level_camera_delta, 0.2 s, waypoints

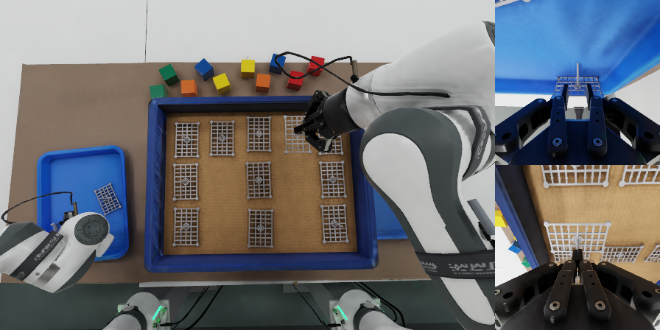R 122 541 146, -42 91 -1, 1 0 -100, 4. L -582 804 -132, -68 72 -15, 22 0 -98, 30. Camera 868, 0 99 12, 100 0 0

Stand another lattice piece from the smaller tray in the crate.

R502502498500500499496 L500500500500500500501
